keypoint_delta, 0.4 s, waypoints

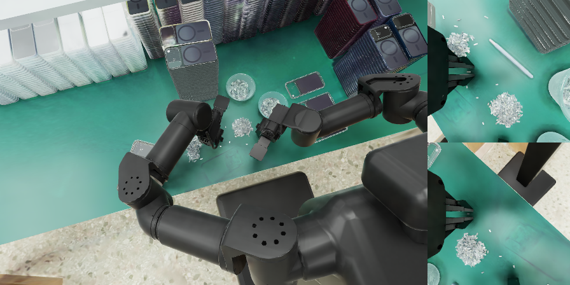R 196 954 228, 0 100 0, -86 0 51, 14. L -11 954 212, 0 100 0, 93 0 -36, 16. Camera 968, 0 98 21, 100 0 0

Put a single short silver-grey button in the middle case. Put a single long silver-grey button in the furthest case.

R501502499488500507512500493 L501503498485500506514500495
